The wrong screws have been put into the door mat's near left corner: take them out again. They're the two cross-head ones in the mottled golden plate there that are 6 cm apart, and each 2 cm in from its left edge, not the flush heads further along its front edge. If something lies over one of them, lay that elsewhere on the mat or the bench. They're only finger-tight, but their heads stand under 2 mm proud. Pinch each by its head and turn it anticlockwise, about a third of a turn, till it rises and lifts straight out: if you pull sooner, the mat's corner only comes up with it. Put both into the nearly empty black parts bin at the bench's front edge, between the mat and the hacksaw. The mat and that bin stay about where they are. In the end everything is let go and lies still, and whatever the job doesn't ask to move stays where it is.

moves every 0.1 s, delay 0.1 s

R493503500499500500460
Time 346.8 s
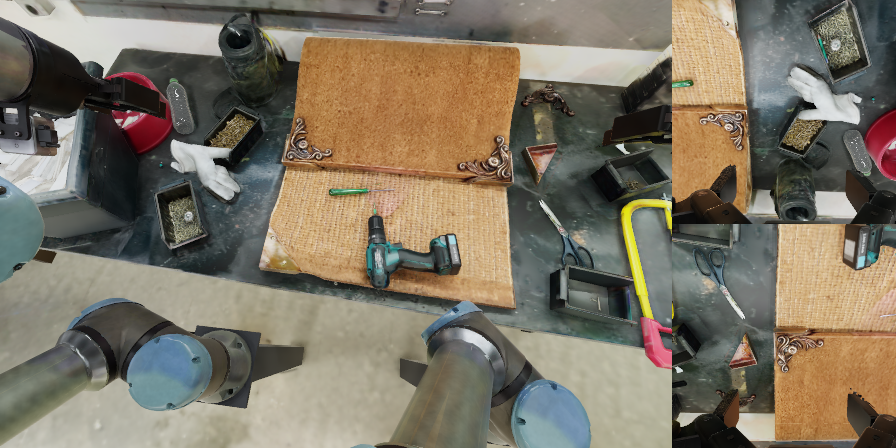C567 R599591319504589546401498513088 L417587339506588548401500512087

R485506500498500500460
R468512500496500501460
R457516500495500501460
R440523500494500502460
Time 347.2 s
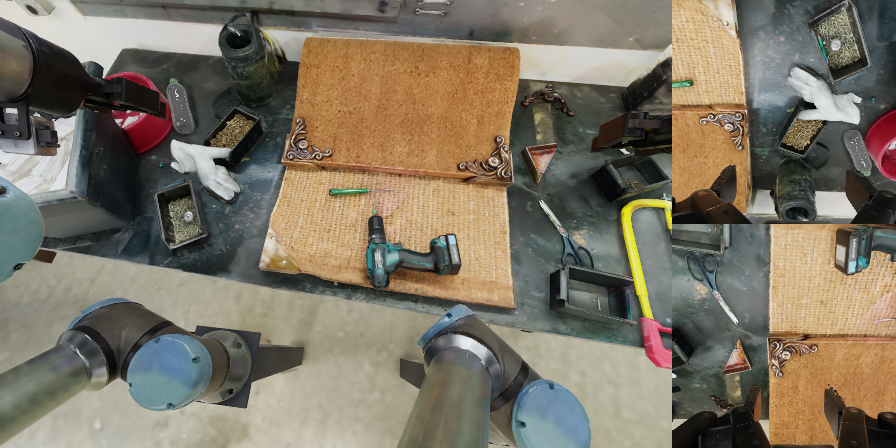C567 R589595319503591542401497513048 L417587339506588548401500512087

R431527500493500502465
R424529501492499503479
R425529501491499502495
R425530501491499502500
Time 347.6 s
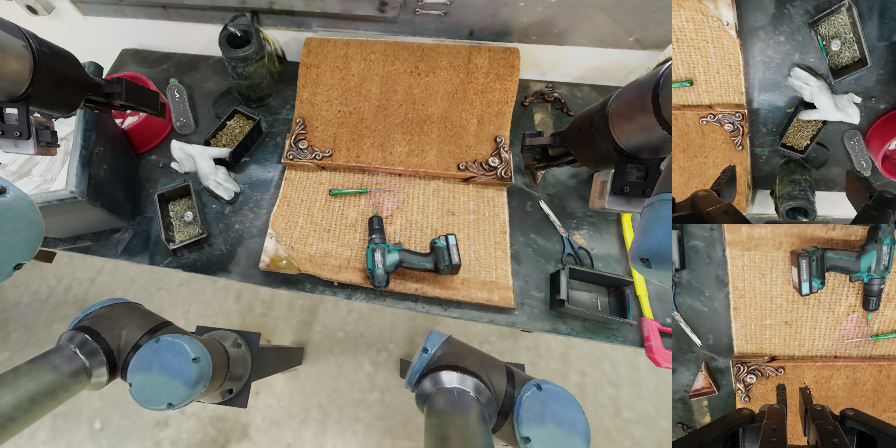C567 R567603319500594535401496513013 L417587339506588548401500512087

R424530500491500502500
R424530500491500503500
R424529500491500503500
R425529501492500502500
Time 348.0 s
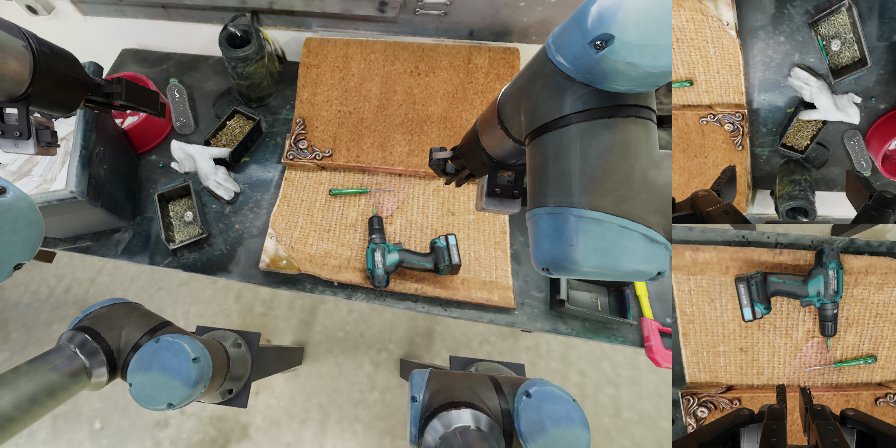C567 R540614319497597524401494513013 L417587339506588548401500512087

R424529501492500502500
R424529501492500502500
R424528501491499502500
R424528501491499502500
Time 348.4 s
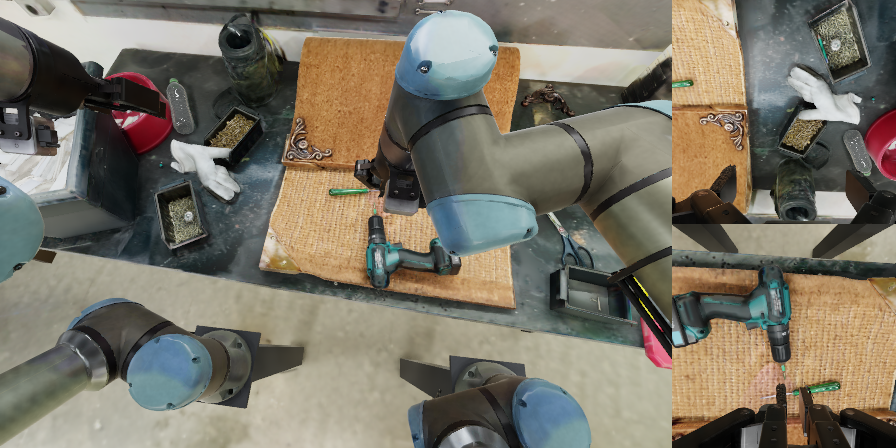C567 R512625320495599514401493513013 L417587339506588548401500512087

R424529501491499503500
R424529501492500503500
R423529501492500503500
R425533501492500502500
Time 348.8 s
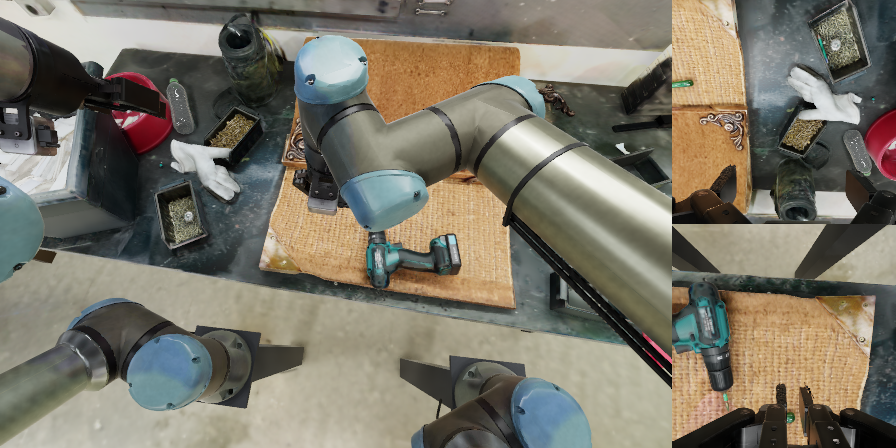C567 R485635320491600503401491513013 L417587339506588548401500512087

R428538501492500502500
R440546500494500501500
R449550500496500501500
R465547500
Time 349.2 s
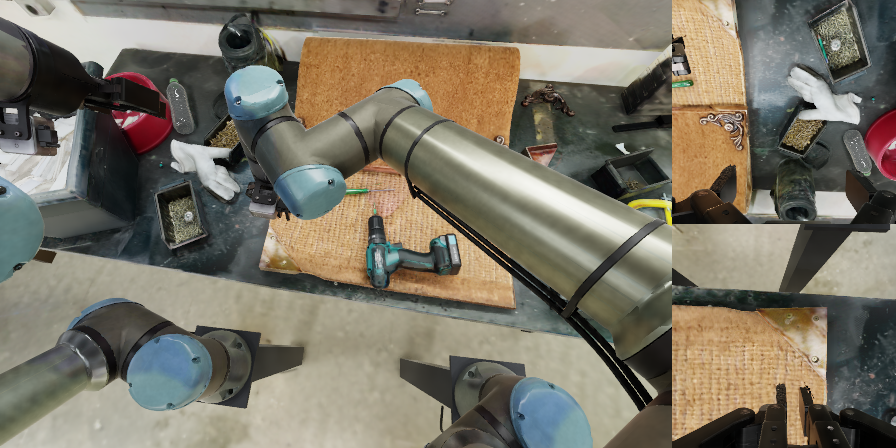C567 R461649320489599494401490514013 L417587339506588548401500512087

R473542501
R485530501
R490523499
R496511499
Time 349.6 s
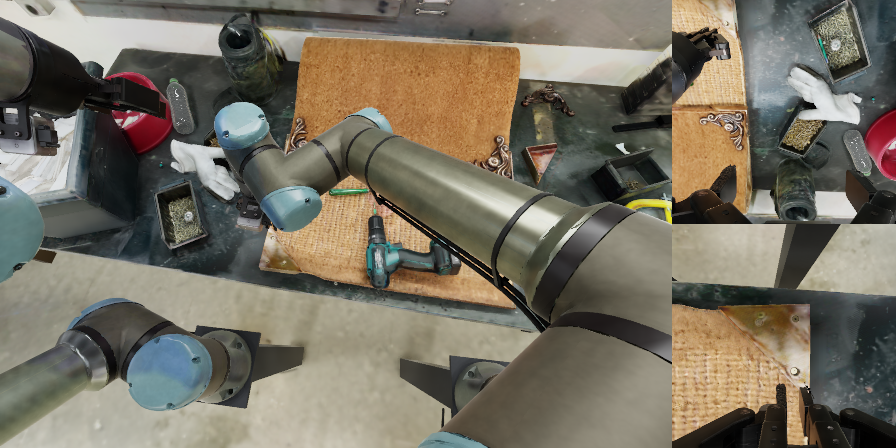C567 R452664321489599493402490514013 L417587339506588548401500512087

R498505499
hold
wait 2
R498508498
R497515497
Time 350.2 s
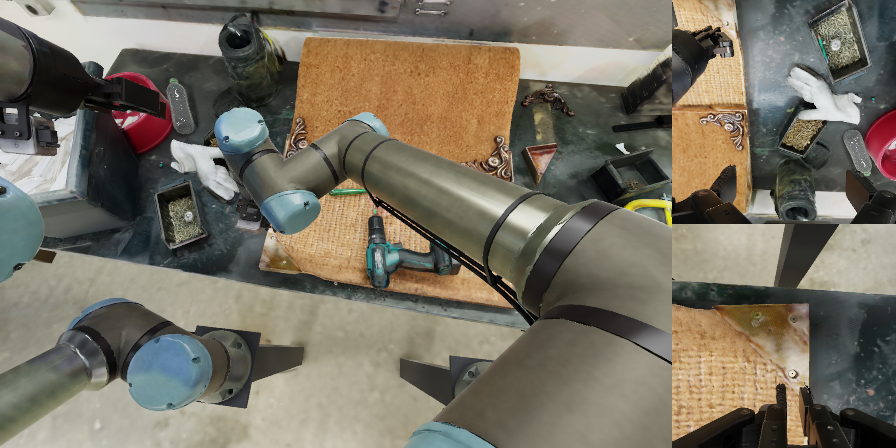C567 R451665320489599493402490514013 L417587339506588548401500512087

R495525495
R494530493499500500500
R495527494
R497520496
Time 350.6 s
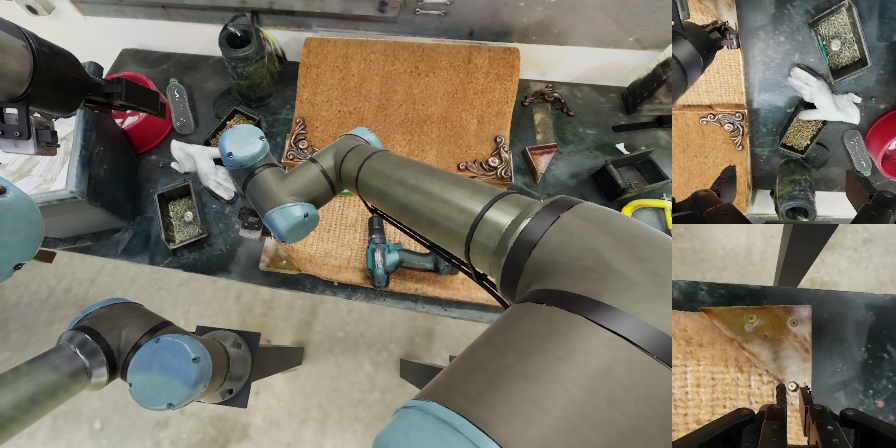C567 R449673319489599492402490514013 L417587339506588548401500512087

R498511498
R498509498
R499505499
R500503500
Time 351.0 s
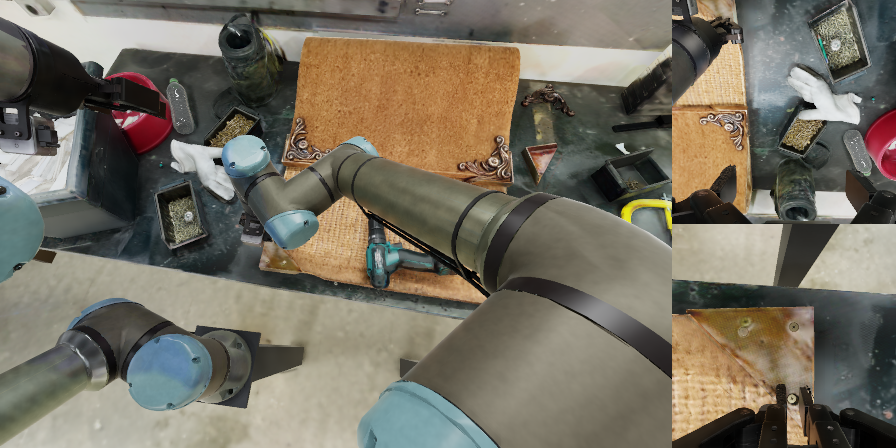C567 R449678318489599492402490514013 L417587339506588548401500512087

hold
hold
hold
hold
R500501500
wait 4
R500500500500501500487
R500500500500501500487
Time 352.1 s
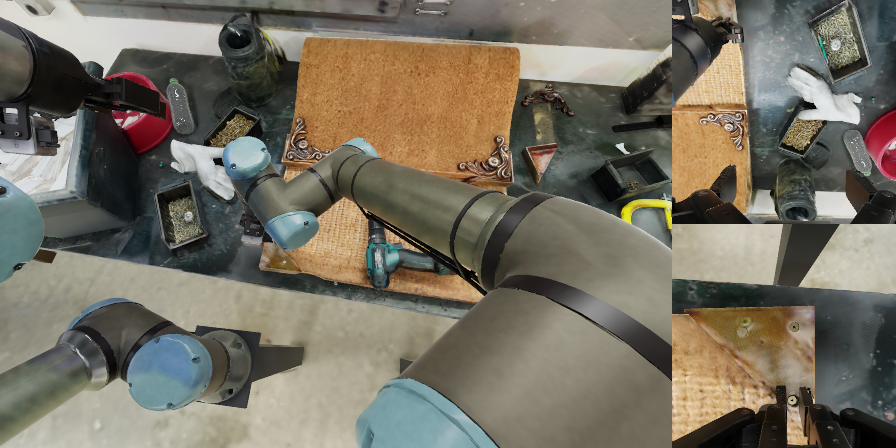C567 R449678318489599492402490514013 L417587339506588548401500512087

R500500500500500500487
R500500500500500500494
R500500500500500500494
R500500500500500500494
